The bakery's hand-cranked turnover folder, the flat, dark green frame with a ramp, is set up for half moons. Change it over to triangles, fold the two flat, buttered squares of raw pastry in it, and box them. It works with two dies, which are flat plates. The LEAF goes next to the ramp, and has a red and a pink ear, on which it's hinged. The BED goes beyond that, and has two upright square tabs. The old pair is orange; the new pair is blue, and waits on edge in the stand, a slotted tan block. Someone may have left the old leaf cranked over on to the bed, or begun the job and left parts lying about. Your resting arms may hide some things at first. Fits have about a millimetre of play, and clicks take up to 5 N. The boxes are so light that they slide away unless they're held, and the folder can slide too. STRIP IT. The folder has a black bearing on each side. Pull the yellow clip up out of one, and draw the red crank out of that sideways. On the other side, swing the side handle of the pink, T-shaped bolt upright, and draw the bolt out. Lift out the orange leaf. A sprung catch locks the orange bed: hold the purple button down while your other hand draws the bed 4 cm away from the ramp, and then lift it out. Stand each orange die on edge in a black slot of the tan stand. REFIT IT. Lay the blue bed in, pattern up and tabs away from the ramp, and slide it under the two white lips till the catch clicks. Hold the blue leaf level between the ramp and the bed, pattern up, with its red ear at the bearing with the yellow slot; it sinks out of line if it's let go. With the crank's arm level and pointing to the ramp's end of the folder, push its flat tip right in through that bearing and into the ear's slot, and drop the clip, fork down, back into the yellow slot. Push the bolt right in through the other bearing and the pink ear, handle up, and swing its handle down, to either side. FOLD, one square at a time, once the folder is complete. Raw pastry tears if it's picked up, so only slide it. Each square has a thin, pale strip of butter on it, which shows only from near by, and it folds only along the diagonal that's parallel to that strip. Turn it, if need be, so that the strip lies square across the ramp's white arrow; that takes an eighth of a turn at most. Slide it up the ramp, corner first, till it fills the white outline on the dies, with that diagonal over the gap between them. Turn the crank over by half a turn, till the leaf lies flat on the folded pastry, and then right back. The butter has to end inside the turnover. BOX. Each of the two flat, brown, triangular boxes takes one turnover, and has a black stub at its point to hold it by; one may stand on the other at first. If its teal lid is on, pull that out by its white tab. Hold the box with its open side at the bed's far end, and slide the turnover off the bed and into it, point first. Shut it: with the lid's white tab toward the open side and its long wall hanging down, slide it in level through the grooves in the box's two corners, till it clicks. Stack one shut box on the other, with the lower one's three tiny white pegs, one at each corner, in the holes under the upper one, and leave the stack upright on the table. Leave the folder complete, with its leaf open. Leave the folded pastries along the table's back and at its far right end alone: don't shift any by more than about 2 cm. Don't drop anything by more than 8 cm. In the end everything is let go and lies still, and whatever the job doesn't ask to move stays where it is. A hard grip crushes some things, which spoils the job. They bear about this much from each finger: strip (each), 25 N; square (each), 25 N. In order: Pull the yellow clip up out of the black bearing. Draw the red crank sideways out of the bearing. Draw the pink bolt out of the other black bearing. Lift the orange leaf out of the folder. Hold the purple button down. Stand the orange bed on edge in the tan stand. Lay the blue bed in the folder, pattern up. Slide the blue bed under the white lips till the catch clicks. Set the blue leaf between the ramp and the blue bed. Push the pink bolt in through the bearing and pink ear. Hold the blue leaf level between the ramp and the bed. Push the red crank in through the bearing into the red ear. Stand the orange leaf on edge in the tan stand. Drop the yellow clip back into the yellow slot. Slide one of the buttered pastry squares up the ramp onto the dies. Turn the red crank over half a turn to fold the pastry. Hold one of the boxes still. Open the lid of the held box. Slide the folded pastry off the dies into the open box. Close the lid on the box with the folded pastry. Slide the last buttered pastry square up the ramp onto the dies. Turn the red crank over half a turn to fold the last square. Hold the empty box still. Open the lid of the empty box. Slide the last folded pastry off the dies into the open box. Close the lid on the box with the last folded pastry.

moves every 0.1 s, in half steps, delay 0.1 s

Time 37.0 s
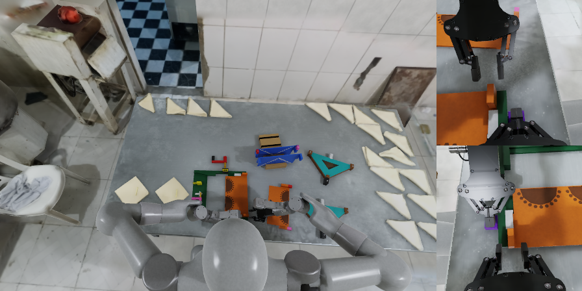C561 R543794315430571501503501600027e639717258 L530801307580560498497500400000e409724298

L494510500
L494510500
L494510500
L494510500
L494510500
L494510500
L494510500
L494510500
L494510500
L494510500
L494510500
R492512501 L494508500
R484524499 L494508500
R474532498 L494510500
R470534498 L494508500
R472526498 L494508500
R480518498 L494508500
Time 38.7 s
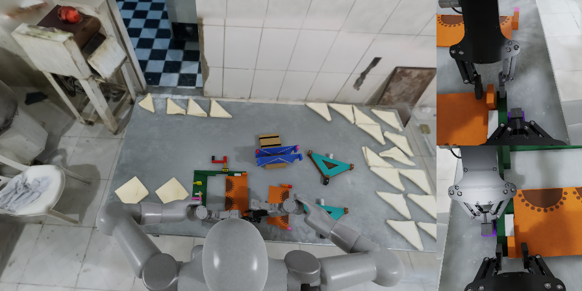C561 R538800315430571502503501600027e638721261 L531801307580560498497500400000e409724298

R490510499 L494508500
R498504500 L494508500
R502502500500502500473 L494508500
R502502500500502500473 L494508500
R502502500500500500483 L494508500
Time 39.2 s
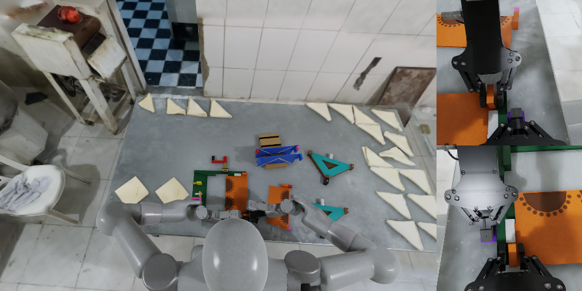C561 R536801315429571502503500600014e637724263 L531801307580560498497500400000e409724298

R500500500500500500491 L494508500
R500500500500500500491 L494508500
R500500500500500500491 L494508500
L494508500
L494510500
L494510500
L494508500
L494508500
L494510500
L494510500
L494510500
R502502500 L494510500
R504502500 L494510500
R506504500 L494510500
R508504499 L494510500
R510504499 L494510500
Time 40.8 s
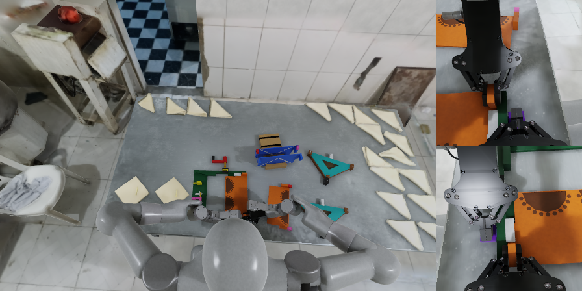C561 R536802315429570502503500600010e637723263 L531801307580560498497500400000e409724298

R512504499 L494510500
R512504499 L494510500
R512504501 L494510500
R510504499 L494510500
R508504499 L494512500
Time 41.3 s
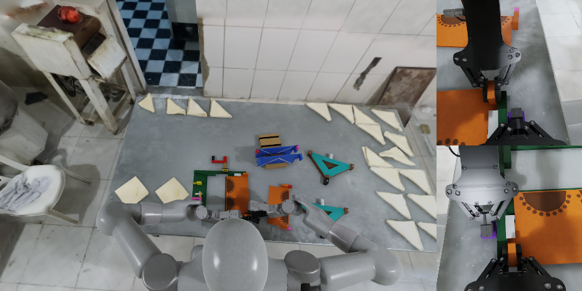C561 R537802315429570502503500600010e638723262 L531801307580560498497500400000e409724298

R506504500 L494512500
R504504500 L494510500
R504504500 L494510500
R504504500 L494510500
R504502500 L494510500
R504502500 L494510500
R506502502500500496491 L494508500
R510502501 L494508500
R514502501 L494508500
R518502501 L494508500
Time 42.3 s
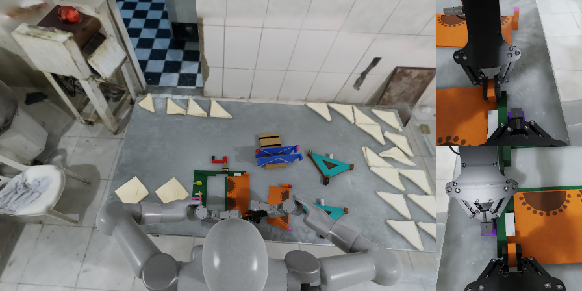C561 R538802315430571502503500600010e638722262 L531801307580560498497500400000e409724298

R520502500 L494508500
R518502501 L494508500
R518502501 L494508500
R518502501 L494508500
R512502501 L494506500
